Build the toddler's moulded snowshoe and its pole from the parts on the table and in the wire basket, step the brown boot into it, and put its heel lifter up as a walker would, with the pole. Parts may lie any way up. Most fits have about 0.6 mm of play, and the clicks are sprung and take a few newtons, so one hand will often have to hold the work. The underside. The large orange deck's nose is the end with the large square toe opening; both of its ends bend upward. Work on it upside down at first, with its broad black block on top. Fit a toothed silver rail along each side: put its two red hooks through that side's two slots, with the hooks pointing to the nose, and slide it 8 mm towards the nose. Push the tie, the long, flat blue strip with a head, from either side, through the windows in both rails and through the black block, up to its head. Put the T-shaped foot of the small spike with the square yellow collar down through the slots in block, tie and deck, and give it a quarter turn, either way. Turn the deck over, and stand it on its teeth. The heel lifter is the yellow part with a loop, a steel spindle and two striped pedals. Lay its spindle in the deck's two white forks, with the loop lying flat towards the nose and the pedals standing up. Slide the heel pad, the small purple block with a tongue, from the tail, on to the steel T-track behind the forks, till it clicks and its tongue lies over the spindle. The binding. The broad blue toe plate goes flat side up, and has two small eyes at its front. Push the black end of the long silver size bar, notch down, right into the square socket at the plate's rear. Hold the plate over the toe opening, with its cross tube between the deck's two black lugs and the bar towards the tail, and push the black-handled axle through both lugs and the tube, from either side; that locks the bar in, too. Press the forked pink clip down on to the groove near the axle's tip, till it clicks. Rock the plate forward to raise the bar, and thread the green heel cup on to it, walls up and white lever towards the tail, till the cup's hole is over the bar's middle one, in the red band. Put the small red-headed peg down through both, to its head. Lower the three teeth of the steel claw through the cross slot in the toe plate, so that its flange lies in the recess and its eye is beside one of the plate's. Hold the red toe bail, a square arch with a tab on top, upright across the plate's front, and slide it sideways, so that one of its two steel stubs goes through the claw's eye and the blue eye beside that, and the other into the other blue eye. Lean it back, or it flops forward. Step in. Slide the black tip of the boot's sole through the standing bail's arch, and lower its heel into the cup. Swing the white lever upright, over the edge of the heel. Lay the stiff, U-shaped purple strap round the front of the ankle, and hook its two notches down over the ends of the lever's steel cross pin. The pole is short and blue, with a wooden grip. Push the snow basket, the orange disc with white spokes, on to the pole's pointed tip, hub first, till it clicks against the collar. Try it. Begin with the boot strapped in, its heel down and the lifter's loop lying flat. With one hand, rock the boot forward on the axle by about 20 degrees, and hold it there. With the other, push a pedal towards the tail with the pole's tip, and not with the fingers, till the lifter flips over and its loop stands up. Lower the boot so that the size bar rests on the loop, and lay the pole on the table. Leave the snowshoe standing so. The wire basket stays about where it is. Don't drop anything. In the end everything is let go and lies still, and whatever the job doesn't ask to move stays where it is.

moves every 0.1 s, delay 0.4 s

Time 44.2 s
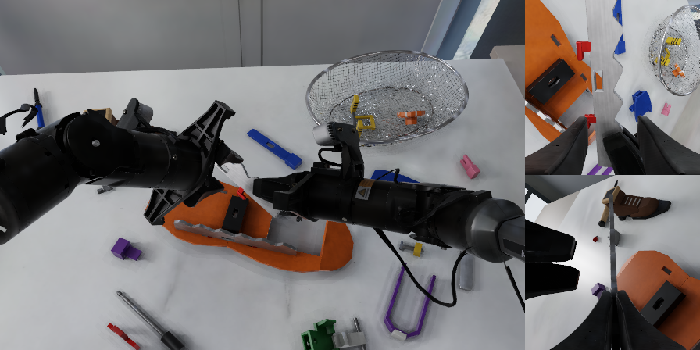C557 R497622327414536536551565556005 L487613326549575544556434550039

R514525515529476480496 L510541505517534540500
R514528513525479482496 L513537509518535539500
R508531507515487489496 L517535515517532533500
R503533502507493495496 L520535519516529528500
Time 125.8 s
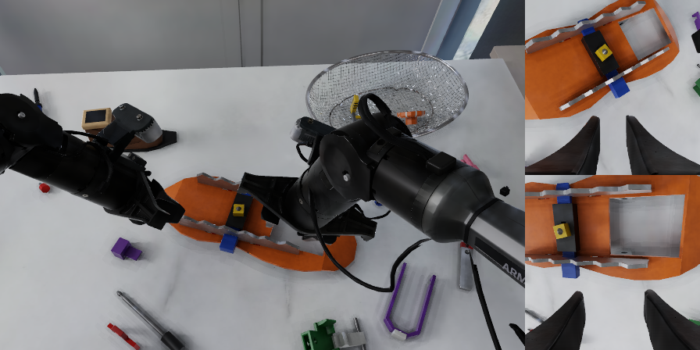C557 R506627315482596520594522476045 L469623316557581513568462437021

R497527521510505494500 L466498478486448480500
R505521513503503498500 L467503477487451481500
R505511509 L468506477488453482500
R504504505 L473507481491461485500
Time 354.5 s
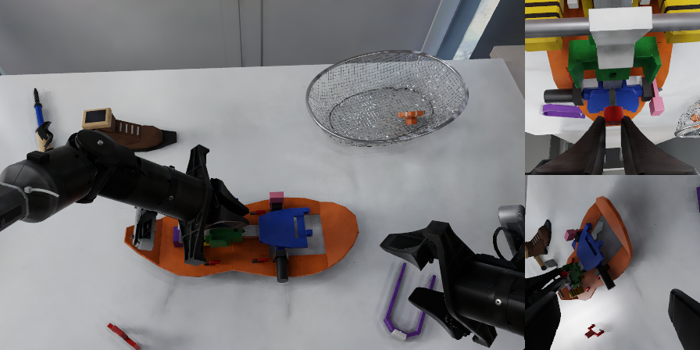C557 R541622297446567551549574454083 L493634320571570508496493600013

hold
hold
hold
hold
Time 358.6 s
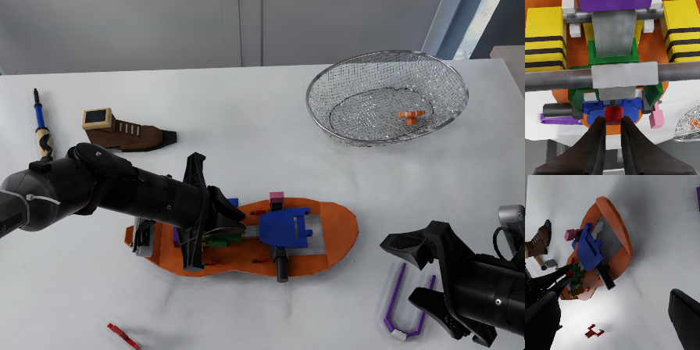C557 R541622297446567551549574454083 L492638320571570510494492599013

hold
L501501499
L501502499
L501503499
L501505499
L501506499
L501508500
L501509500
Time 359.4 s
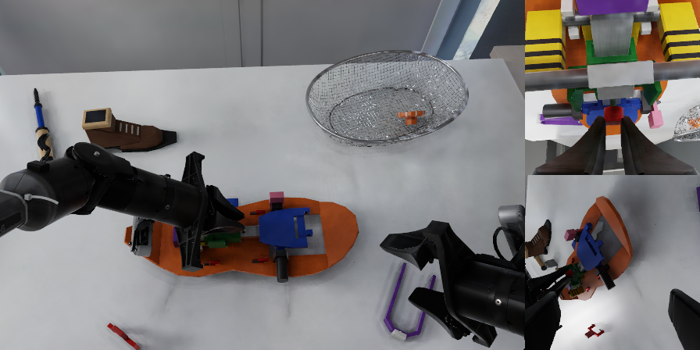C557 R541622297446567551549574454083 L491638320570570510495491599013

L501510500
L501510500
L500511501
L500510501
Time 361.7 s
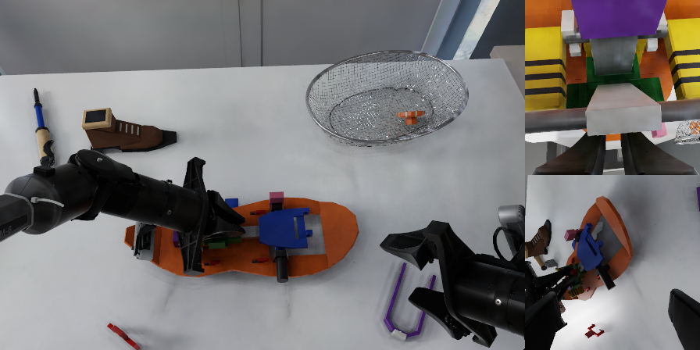C557 R541622297446567551549574454083 L491641320571570510494491599013

L489432504507502499500
L491442519523504503500
L493461533537505508500
L490481542546506515500
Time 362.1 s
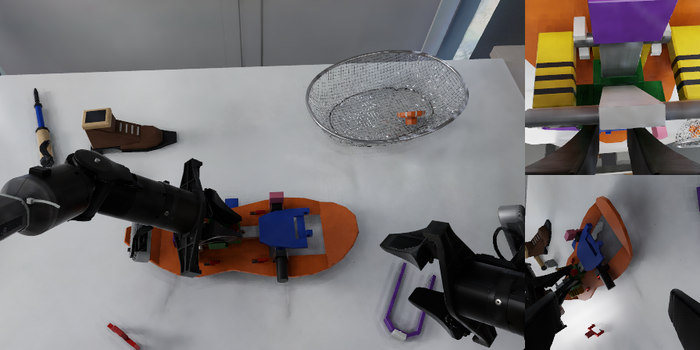C557 R541622297446567551549574454083 L490639319569571510494492599022

L486490546549505520500
L480495542546505526500
L474496540544504530500
L466499535540503536500
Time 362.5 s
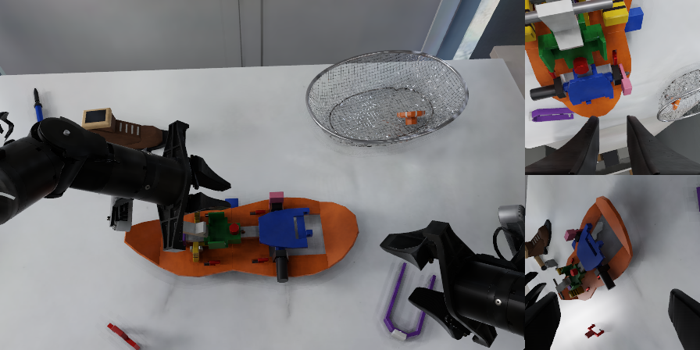C557 R541622297446567551549574454083 L486625326566571525498469595022

L461501532536503540500
L455504525530502544500
L451506519525501546500
L448510511519500548500
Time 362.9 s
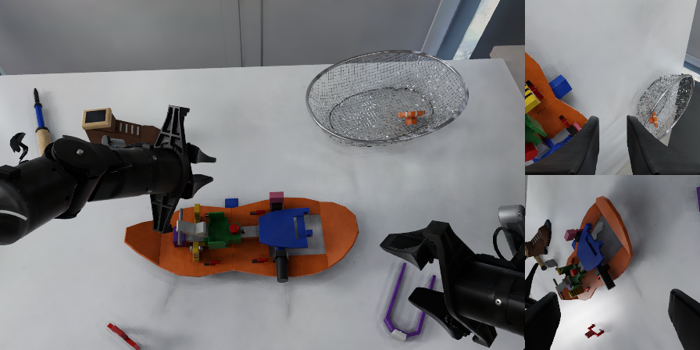C557 R541622297446567551549574454083 L478628338546570555520432570022

L447511506515501550500
L446508500510501553500
L445505496506500553500
L450505495503499548500
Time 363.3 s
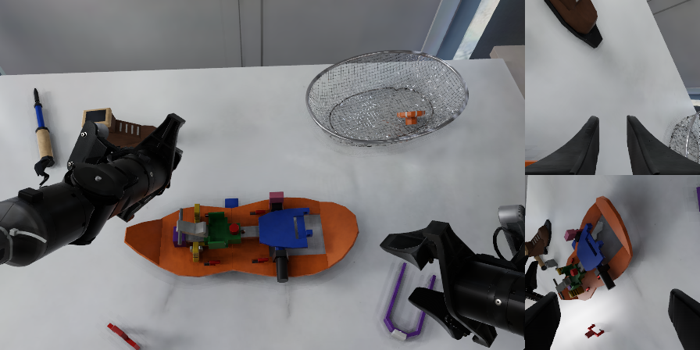C557 R541622297446567551549574454083 L463632345513566574556433549022

L455506497501499543500
L469513506501499527500
L481520514501500513500
L493513514502501504500
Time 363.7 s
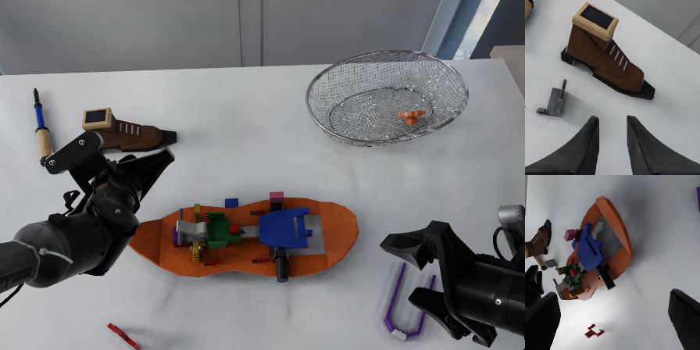C557 R541622297446567551549574454083 L445637344478557579586473544022

L498501512503500500500
L501491510504500499500
L502489509504500499500
L501490507504500499500
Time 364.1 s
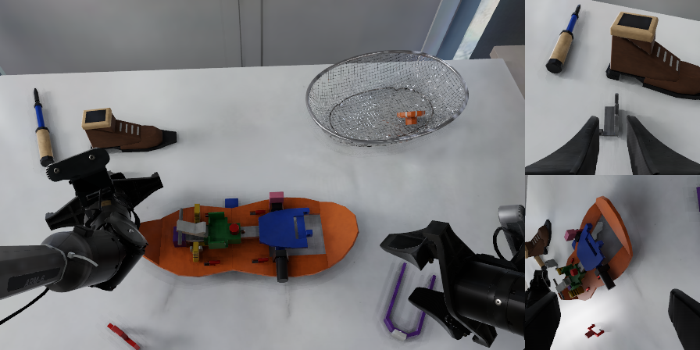C557 R541622297446567551549574454083 L435644343462551577590501544022

L501490507504500499500
L501492506503500499500
L500494504
L500496502
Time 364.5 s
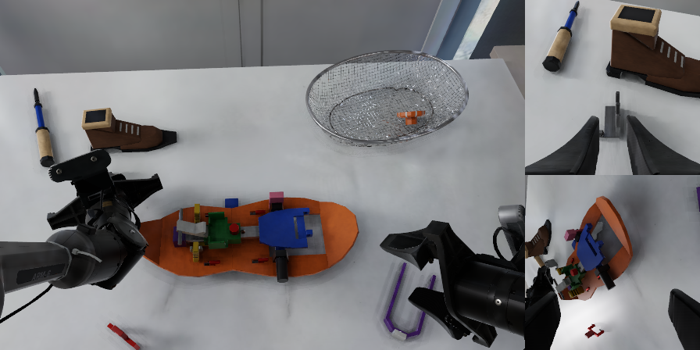C557 R541622297446567551549574454083 L434646344462551577590502544022

L500498500
hold
hold
hold
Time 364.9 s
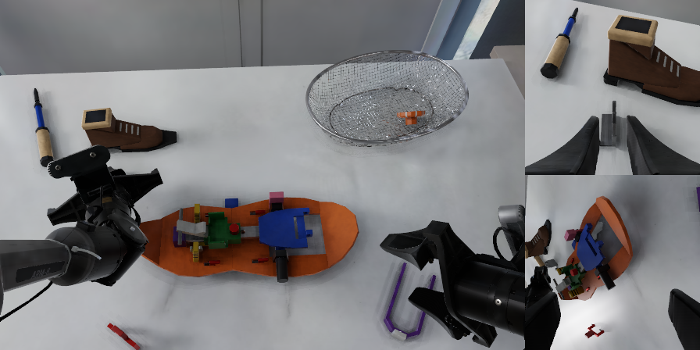C557 R541622297446567551549574454083 L434645346462549578590500544022

hold
hold
hold
L498507505
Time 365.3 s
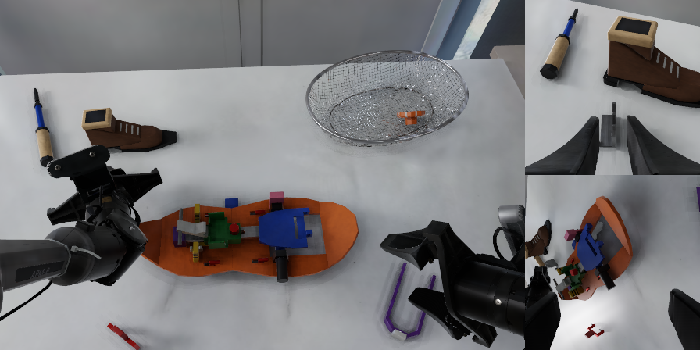C557 R541622297446567551549574454083 L434645346462549579590500544022

L497512510
L496516513499501500500
L497514509
L498513508
L499512508
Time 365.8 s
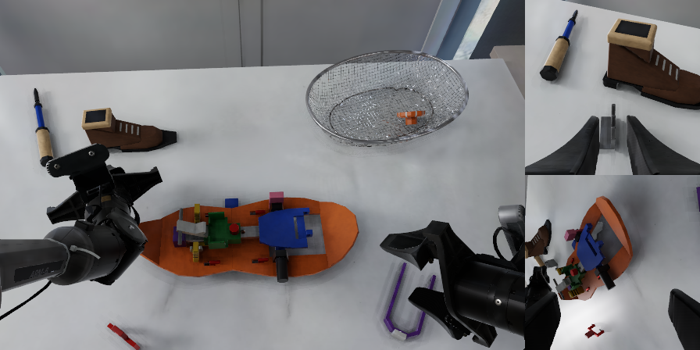C557 R541622297446567551549574454083 L434644346462548579590499544022

L499512508
L499513507
L499513507
L500512506
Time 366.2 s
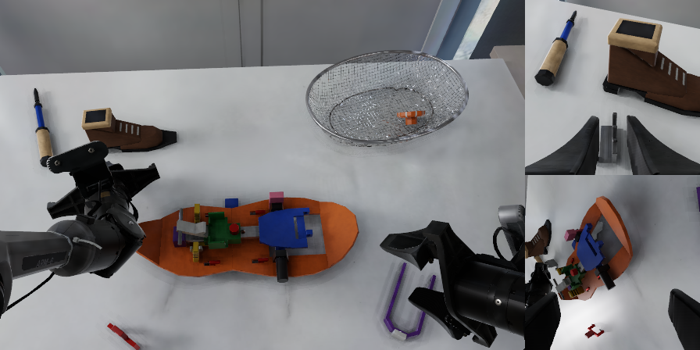C557 R541622297446567551549574454083 L432647350462547579590500544022

L500511505
L501511503
L502510502498501500478
L502509500498501500478
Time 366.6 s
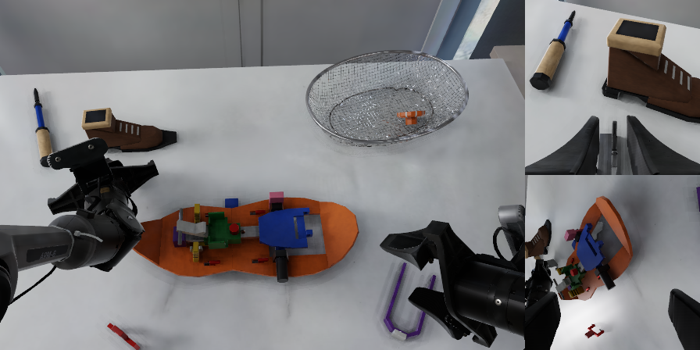C557 R541622297446567551549574454083 L431648352461547579590500544022

L502508500498501500492
L502508500
L502508499
L502507499
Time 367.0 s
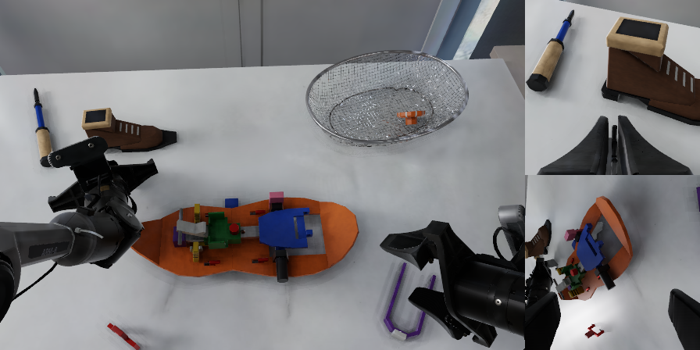C557 R541622297446567551549574454083 L430649354462547579590500544006

L501507498
L501507498
L501506498
L501506498
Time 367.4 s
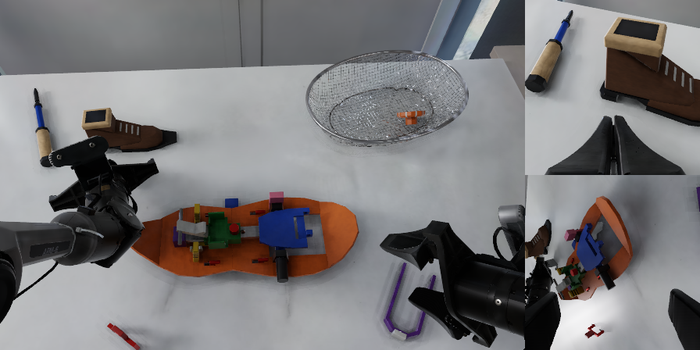C557 R541622297446567551549574454083 L430649354462547580590500543003

L501505498
L501505498
L501505498
R492492506502494501500 L500488499
R483485511504489502500 L499471499500499500498
R469474519507481503488 L503454498500499496498
R460467523509475504488 L505437499503498491498
R449461526513469506478 L519446499504497476498
R443457526515464507484 L532463497505496461498
R440461522516465508492 L542479494502495451498
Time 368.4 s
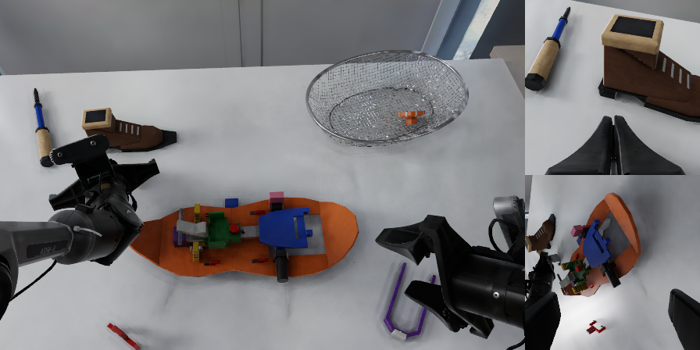C557 R538620299442565549551576459081 L431648353463550578591501543003

R440466517515466508500 L546485490500493447498
R449486512510478506500 L546484485496492447498
R459501510505489504500 L547482482493491447498
R476506507501497502500 L547478479490491449498
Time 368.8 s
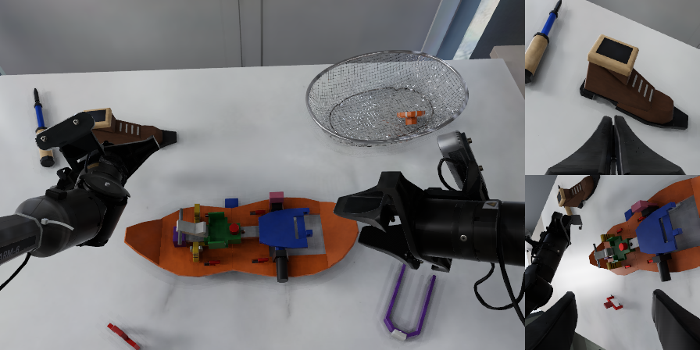C557 R522607307424555535555583489057 L439638352476559577586476545003

R490504506 L546475477487491451498
R498501506 L545472472484492452498
R500499506 L545469470481491452498
R499499505 L544466466477490453498
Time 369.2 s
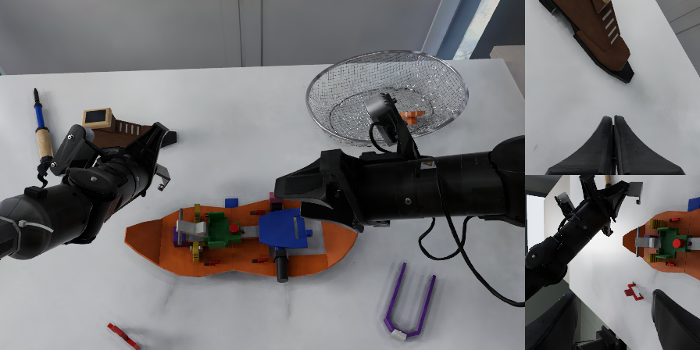C557 R506603310414547520550586510057 L456638347507569572553437556003

R499499505 L543463462474491455498
R500500503 L540460457470492458498
R500500502 L537459455468493460498
L531458454466495465498
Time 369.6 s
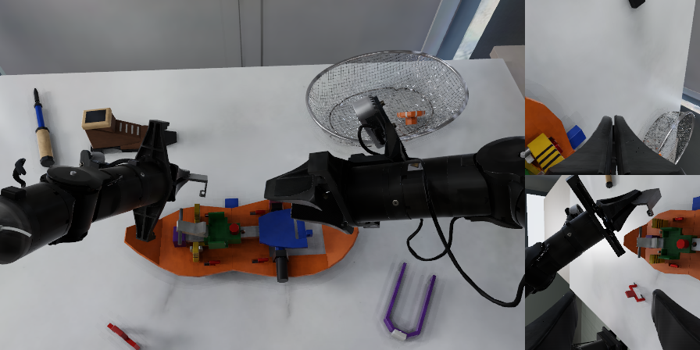C557 R504604310414547520549586510057 L471634338538571560510433573003

L527458455467497469498
L520462462472498476498
L514466468477498481498
L507475481488499489498
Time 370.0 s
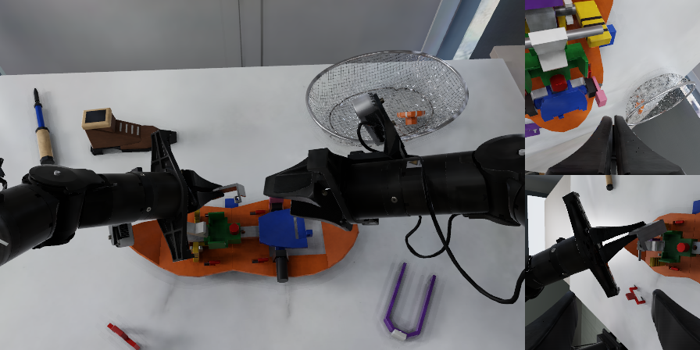C557 R504604311414547520549586510057 L485626325565564541477465591003

L502482491496499494498
L499486499501499497498
L499487501502498498498
L499486501503499498498
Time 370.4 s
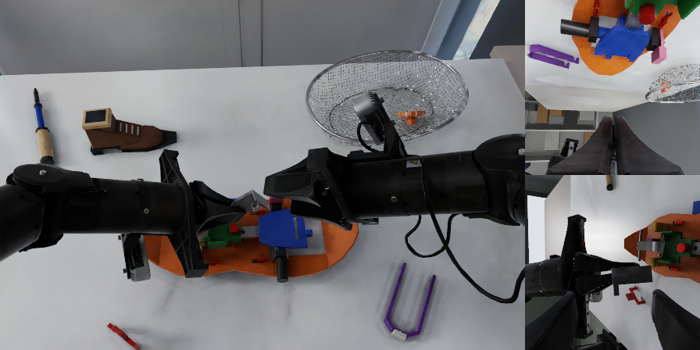C557 R504604311414547520549586510057 L493618313580555524470504595003

L499486501503499498498
L499488501502499499498
L500492501
L500496501
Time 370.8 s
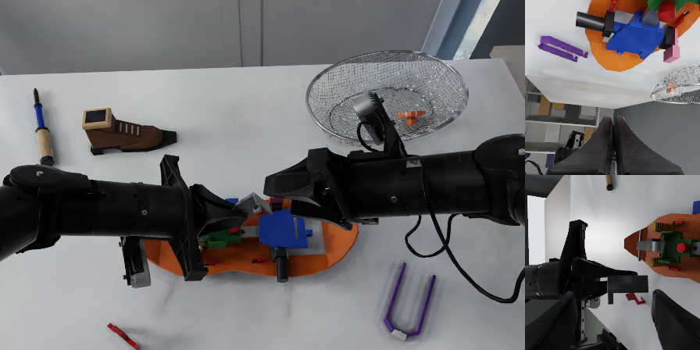C557 R504604311414547520549586510057 L493617311581554522470508595003

hold
hold
hold
R496502502
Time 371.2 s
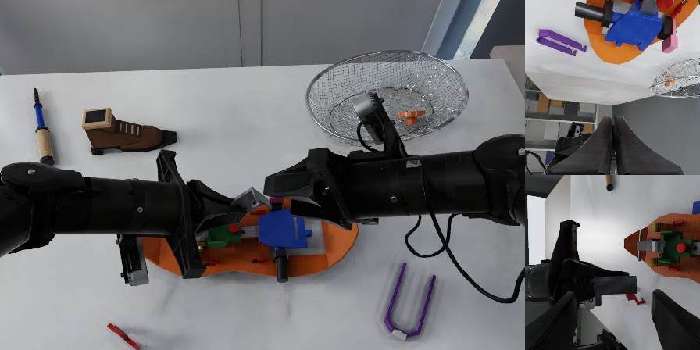C557 R504604311414547520549586510057 L493614311582553523469507595003

R492504504
R489506504
R489506503
R490505502
R491504502
R492504502
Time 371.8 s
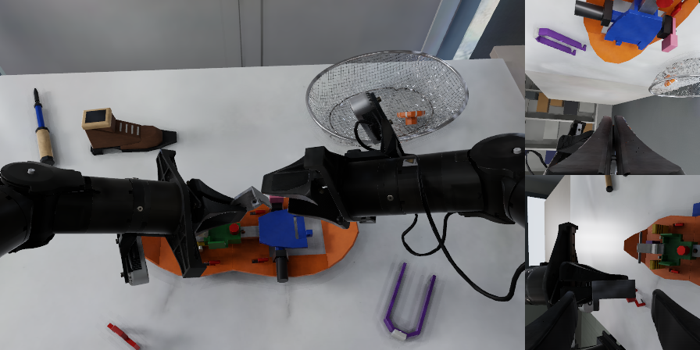C557 R503605312414547521549586509057 L493614311582553523469507595003

R493504502
R494503502
R495502501
R496501501
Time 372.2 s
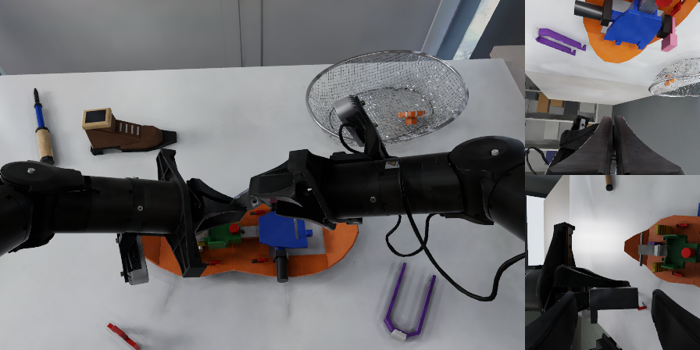C557 R500606313414547520549586510057 L493613311582553523469506595003

R497501500
R498500500500500499460
R499500500500500499460
R499500499500500500460
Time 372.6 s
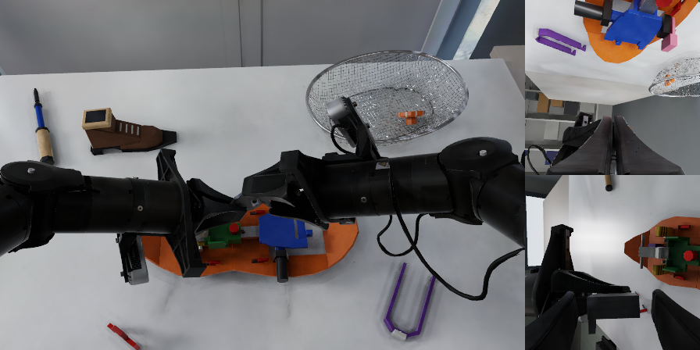C557 R498607313414547520549586510057 L493613311582553523469506595003

R500501499500500500463
R500501499500500500463
R500501499500500499463
L500500500500500500514
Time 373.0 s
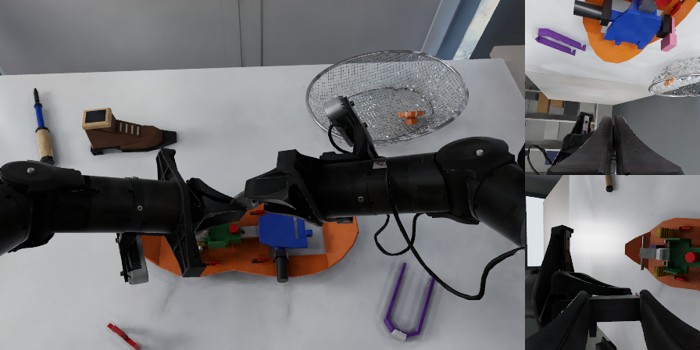C557 R497607314414547521549586510038 L493613312582553523469506595003

R501500500 L501500500500500500513
R502502501504496497490 L491493498500500500509
R501503500509491494490 L481487496
R501505500516483490490 L465478491
R502507500521478487490 L454475486
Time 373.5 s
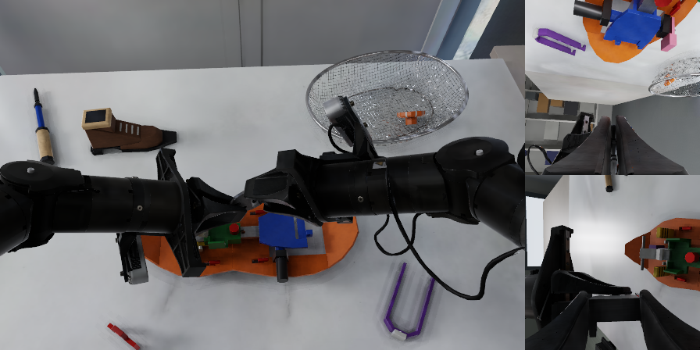C557 R497608314414547521550586510038 L493613312582553523469506595010

R504511500526472484490 L448486484511504507500
R507514500529468482490 L447500484523507513500
R511516502530466481490 L452514486533510519500
R514518503529465480490 L457521488538512523500
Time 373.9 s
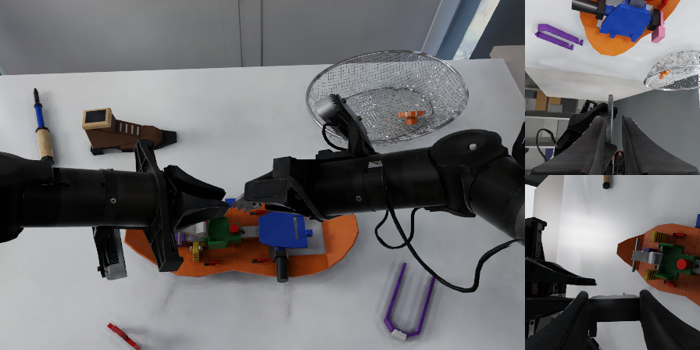C557 R497609314416551518554581524038 L486607311582552525468505595015

R518520505528464479490 L461526489539513526500
R521521506528463479490 L461528490539513529500
R526522508526462479490 L461530489537514531500
R528522510525462479490 L462530488535515533500
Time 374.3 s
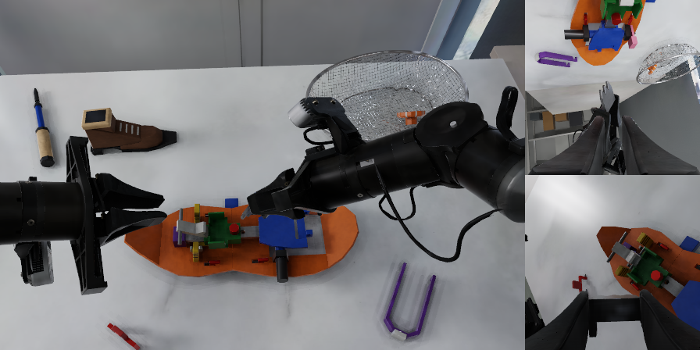C557 R499614315422562508551556565038 L470604306577555533475478594015

R529523511522465480490 L465529487531515532500
R529524511519468482490 L468528487527514531500
R519528507512479488490 L473524488521512527500
R510532504506489494490 L478520490516510523500
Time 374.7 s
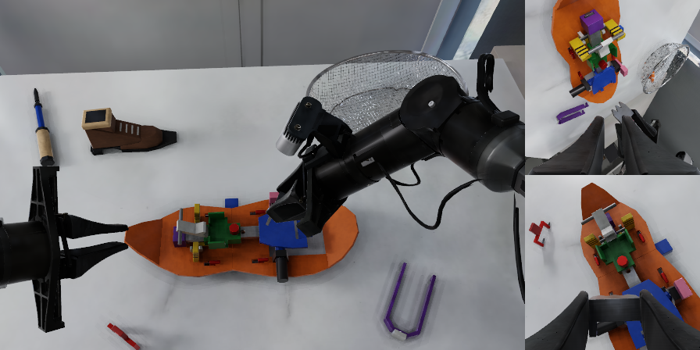C557 R505621318435576501527522594038 L458612301565560546503438578015

R504523502502496498490 L486513494509505514500
R502514501 L492509497504502508500
R501505500 L495507498501500504500
L496506499
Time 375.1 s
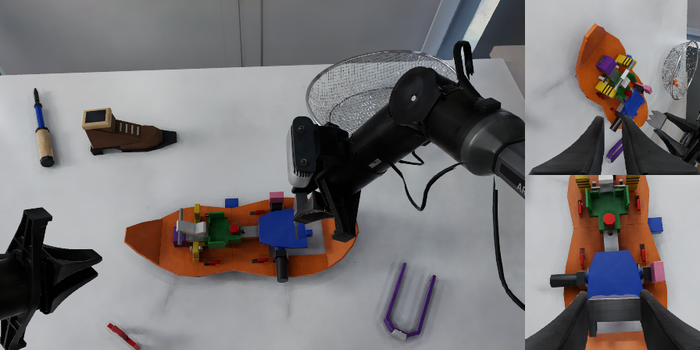C557 R512629321449586498497501600038 L449619296553565554536425555015

L497506499
L497506499
L497505499
L499503499
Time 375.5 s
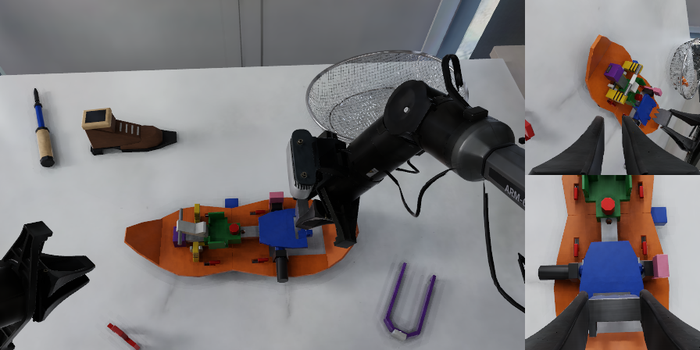C557 R513634322450587498495499600038 L447620295550566556543425550015

hold
hold
hold
hold
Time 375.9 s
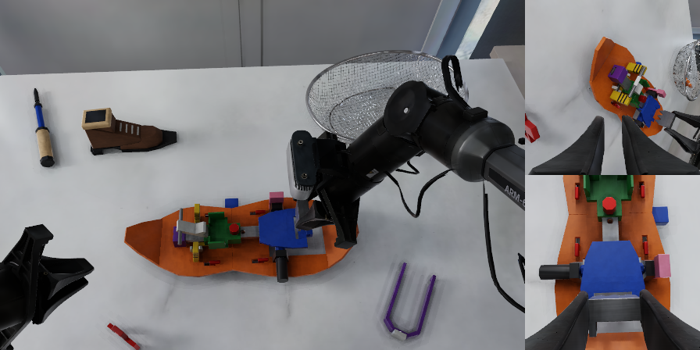C557 R513634322450587498495499600038 L447621295549567556544426550015

R501502500497500499490
R502504500495500499490
R502505500493500499490
R502505500492500498490
R501506500495500499490
R501506500
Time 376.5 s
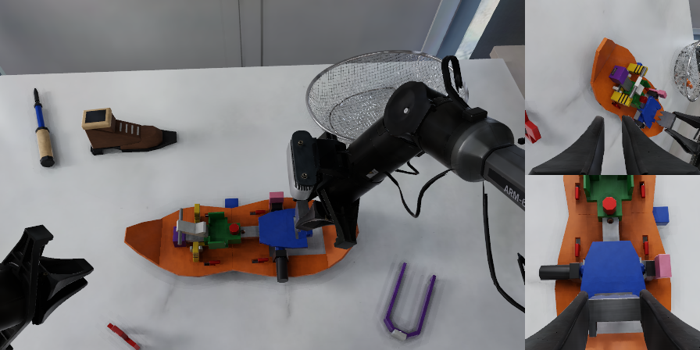C557 R513634322450586497495500600038 L446622295548567557545426550015

R500504500
R498502500
R498501500
R497501501
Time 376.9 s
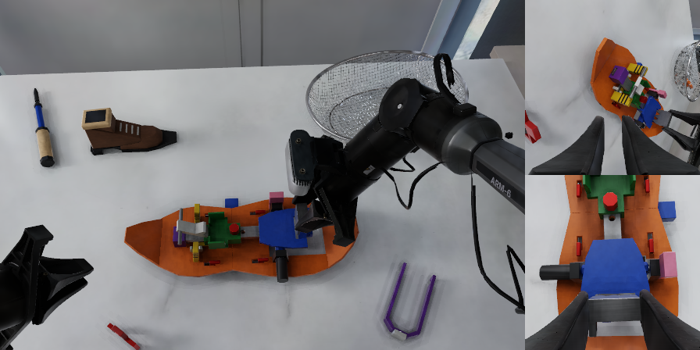C557 R513636322450586492495507600038 L446622295548567557545426550015

R498503501
R499505501
R500506501
R499505500
R499505500
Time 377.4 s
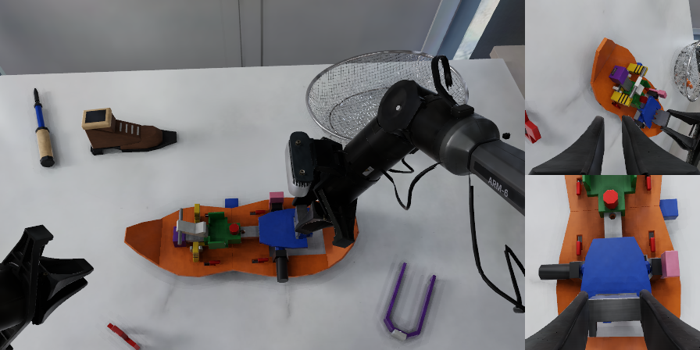C557 R513637322450586491495507600038 L446622295548567557545426550015

R499505499
R500504500
R501504500
R501503501
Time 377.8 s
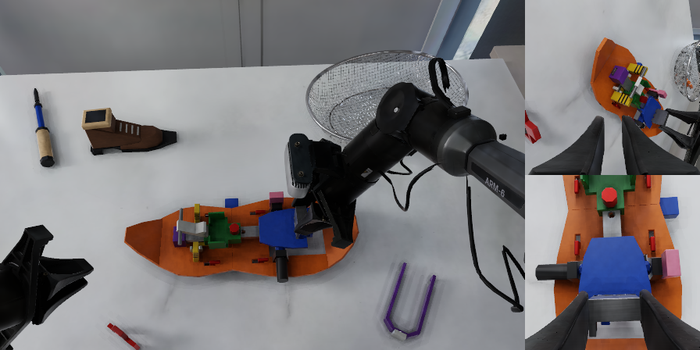C557 R513638322450586491495507600038 L446622295548567557545426550015

R500502502
R499502501
R498502501502500499490
R498502501504500499490
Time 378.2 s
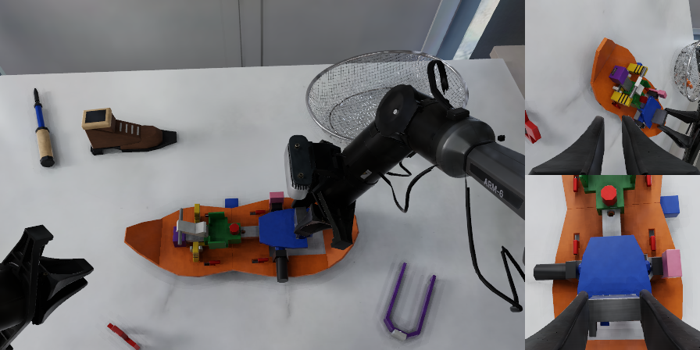C557 R513639322450586491495507600038 L446622295548567557545426550015

R499503500504500499490
R499503499504499500490
R499501500505499500490
R499502500505499500490
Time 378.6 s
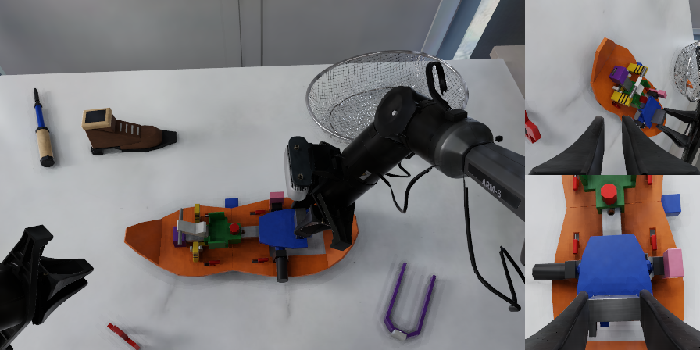C557 R513640322451586491495507600038 L446622295548567557545426550015

R499502500505500500490
R499500500504500500490
R499498501
R499497501
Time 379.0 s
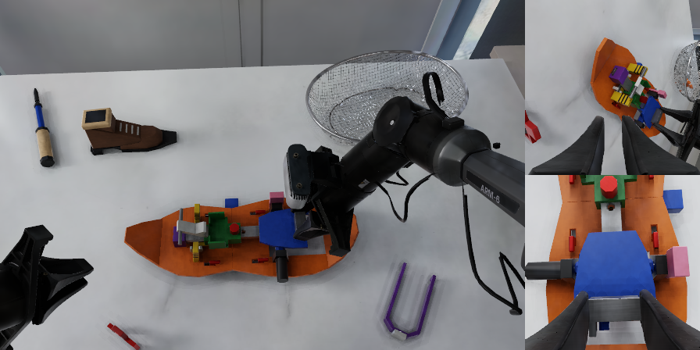C557 R513642321451587494495504600038 L446622295548567557545426550015

R499496500
R499496500
R499497500
R499497501
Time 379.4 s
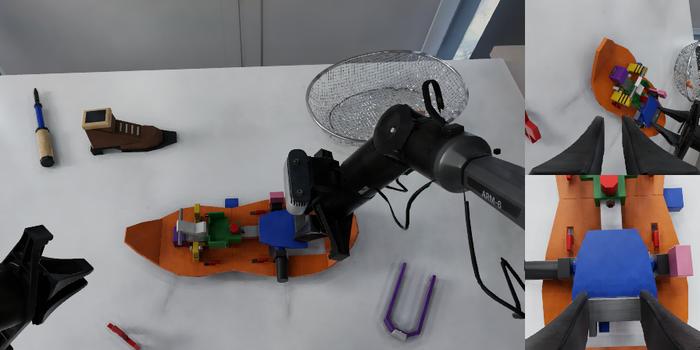C557 R513644321451587497495501600038 L446622295548567557545426550015

R499498500
hold
hold
hold
hold
